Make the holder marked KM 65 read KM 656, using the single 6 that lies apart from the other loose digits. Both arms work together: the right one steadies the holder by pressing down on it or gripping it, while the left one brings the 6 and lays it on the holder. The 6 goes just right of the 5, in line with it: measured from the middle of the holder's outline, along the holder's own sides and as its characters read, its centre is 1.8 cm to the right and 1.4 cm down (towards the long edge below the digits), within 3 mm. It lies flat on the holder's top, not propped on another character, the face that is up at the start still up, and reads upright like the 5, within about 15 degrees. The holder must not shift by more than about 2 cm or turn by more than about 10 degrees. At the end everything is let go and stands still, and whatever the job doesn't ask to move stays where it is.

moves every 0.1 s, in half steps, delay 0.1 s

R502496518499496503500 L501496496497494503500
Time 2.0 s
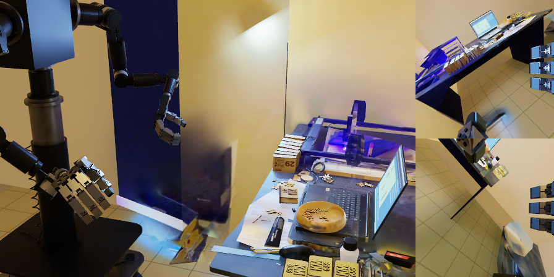C520 R414682603564577500512490599114e311641642 L468693820594535501499505400114e388641861 E500541

R505488534497492503500 L503490491494488506500
R509482571494480506500 L503480482485478513489
R510476600492472509500 L503472476479470520489
R511474610492470509500 L504470473478466522495
R511474610493472511500 L504470473480466521491
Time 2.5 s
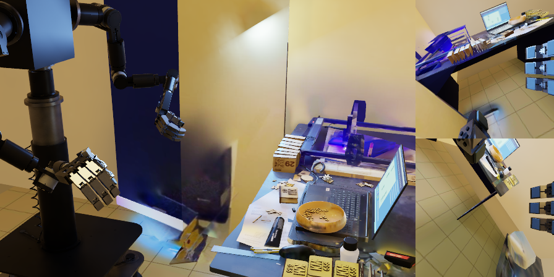C520 R416679621558581506496495600114e306641641 L468690817586549514517497402099e388641855 E500541

R511474610491472511500 L506468475480466521496
R513474609491470511500 L504470475480466521491e489500474
R513476609493470511500 L506470475479466520495e485502480
R513474609493470511500 L504470475479466520493
R513474609493470511500 L504472475480466521494
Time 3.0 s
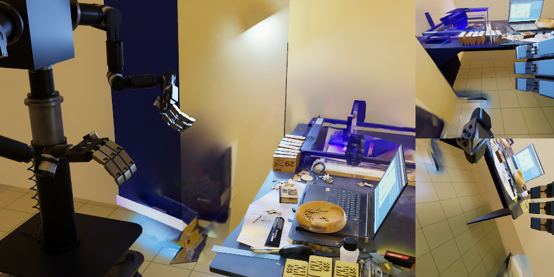C520 R418674651544589514469500595114e301641640 L468683811566570527549488414079e386641846 E500541

R513474609492472509500 L504470475480466521492
R513474609493472511500 L505470477480464521495e475500483
R514474611493470511500 L505470477480464521492e470502493
R514474611495470510500 L503472478480466521495
R516474611495472510500 L505472477480466521491
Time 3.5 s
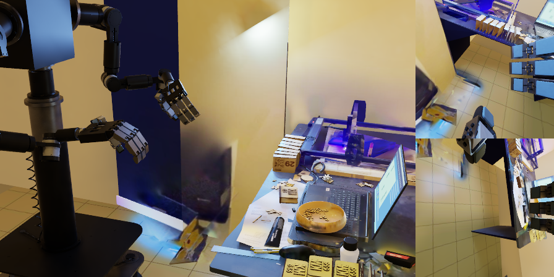C520 R421668683527595517442503581114e302641643 L468675805535589529579489439052e381640837 E500541

R516474611493472511500 L506472479482464521495e471496476
R516474611494472513500 L504472480482464521492e465498484
R514474611496472512500 L504472480482466521495
R514472611496470512500 L506472479480466522493
R516474611494470513500 L506472479482464521495e470490472
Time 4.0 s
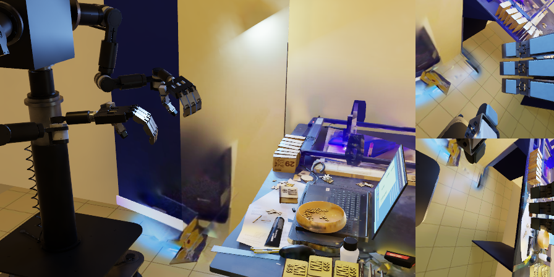C520 R423664710512598514423500564114e307642651 L469669799509598521594499466037e375638828 E500541

R516472613496472512500 L504472480482464523492e465492482
R516474606497474509500 L503476484484468520494
R514476599497476509500 L503478484485470518491
R509482566498484507500 L502482487489480512500e479494492
R508486542502490506500 L502488493494486508500e481506519
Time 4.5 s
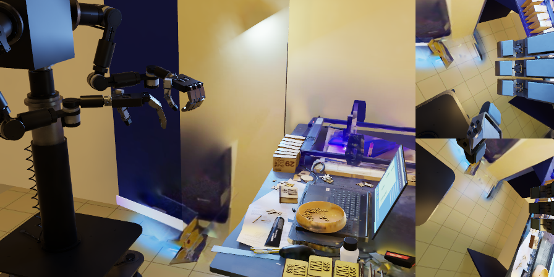C520 R426658738500600509410496543114e314640667 L469663794485599504599515493021e369635820 E500541

R507494515 L503496501499494503500
R505496503
R503498497
R503498497
R503498497
R503498495
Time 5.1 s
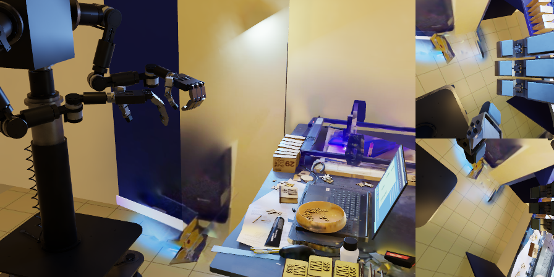C520 R427657741497600509409494540114e315639671 L470662794482598501598518497020e367636823 E500541

R501500497
R501500497
hold
B504498500
B509496500
B513494501
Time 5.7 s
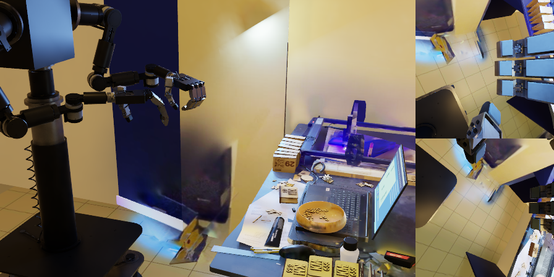C520 R427657741497599510409494541114e316639670 L470662794482598501598518497020e368636822 E500541

B517492501
B518492501
B518491501
B518491502
B518491502
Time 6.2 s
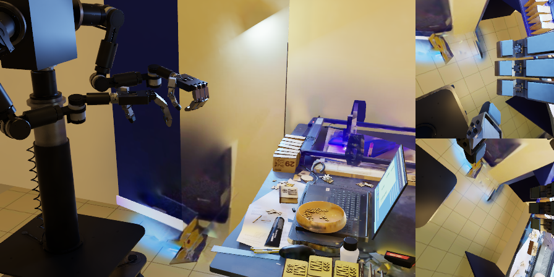C520 R431657738497600510409494540114e320639667 L474662791482598501598518497020e371636819 E500541

B518491502
B518491502
B518492502
B518492502
B518492502
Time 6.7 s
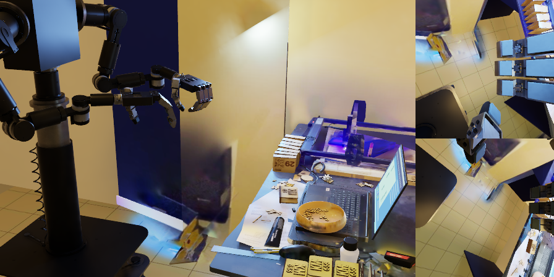C520 R436657734497600510409494540114e325639663 L478662787482598501598518497020e376636815 E500541

B518491502
B518491502
B518491502
B518491502
B518491502
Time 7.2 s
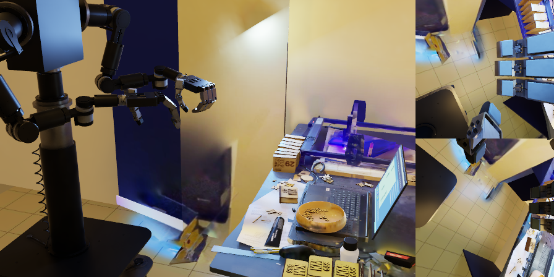C520 R441657731497600510408494540114e329639659 L483662784482598501598518498020e380636811 E500541

B518491502
B518491502
B518491502
B518491502
B518491502
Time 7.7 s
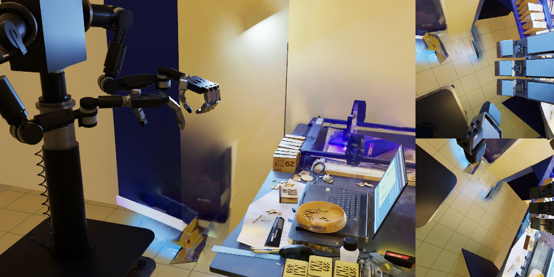C520 R445657727497600510408494539114e334639655 L487662780482598501598518498020e384636807 E500541

B518491502
B518491502
B518491502
B518492502
B518492502
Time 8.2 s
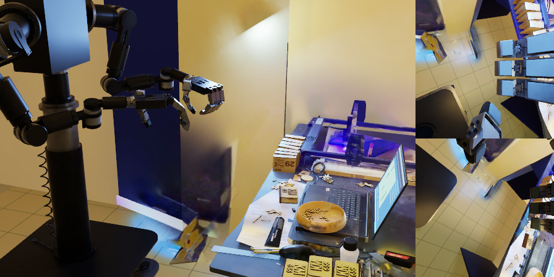C520 R450657723497600510408494539114e339639651 L492662777482598501598518498020e388636803 E500541

B518492503
B518491502
B518491502
B518491502
B518491502
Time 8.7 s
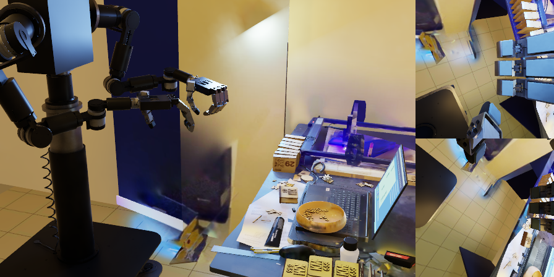C520 R455657720497599510408494539114e344639647 L496662774482598501598518499020e393636800 E500541

B518491502
B518491502
B518491502
B518491502
B518491502
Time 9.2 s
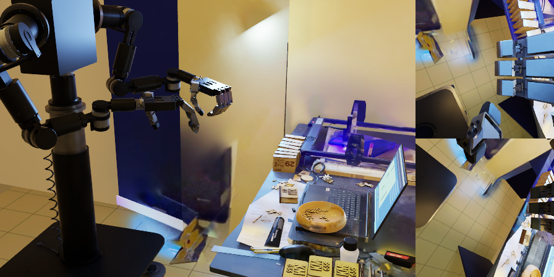C520 R459657716497599510408494538114e349639643 L501662770482598501598518499020e397636796 E500541

B518491502
B518491502
B518491502
B518491502
B518491502
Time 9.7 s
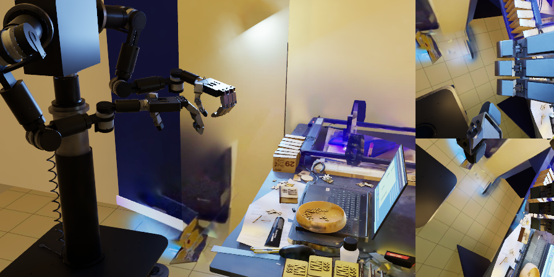C520 R464657712497599510408494538114e355639638 L505662766482598501598518500020e402636792 E500541

B518491502
B518492502
B518492502
B518492503
B518491503
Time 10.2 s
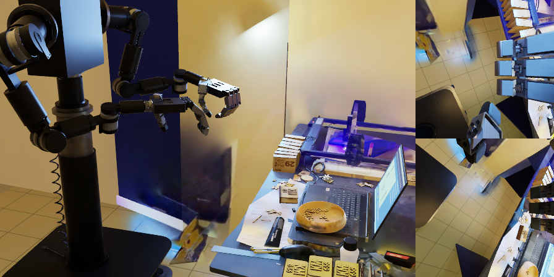C520 R469657709497599510407494537114e360639635 L510662763482598501598518500020e406636788 E500541

B518491502
B518491502
B518491502
B518491502
B518491502
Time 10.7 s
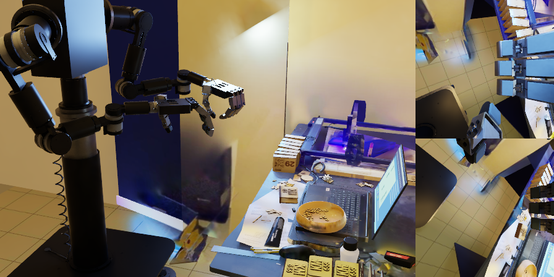C520 R474657706497599510407494537114e365639631 L514662760482598500598518501020e410636785 E500541

B518491502
B518491502
B518491502
B518491502
B518491502
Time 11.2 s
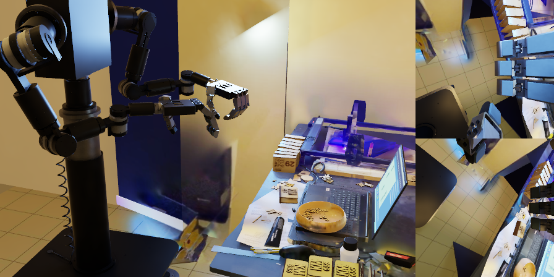C520 R478657702497599510407494537114e370639627 L519662757482598500598518501020e415636781 E500541

B518491502
B518491502
B518491502
B518491502
B518491502
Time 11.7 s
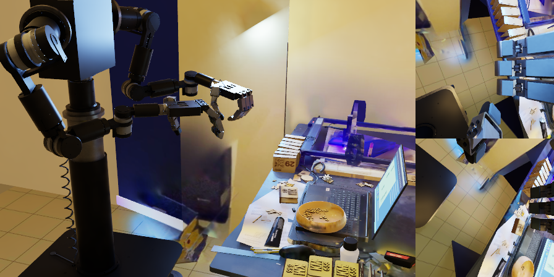C520 R484657698497599510407494536114e375639623 L524662753482598500598518502020e420636777 E500541

B518491502
B518492502
B518492502
B518492502
B518491502
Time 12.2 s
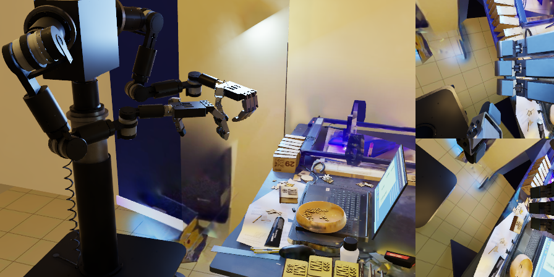C520 R488657695497599510407494536114e380639619 L528662750482598500598518502020e424636773 E500541

B518491502
B518491502
B518491502
B518491502
B518491502
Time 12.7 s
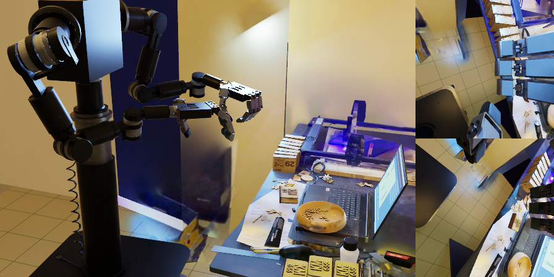C520 R493657691497599509407494535114e386639615 L533662747482598500598518502020e429636769 E500541

B518491503
B518491502
B518491502
B518491502
B518491502
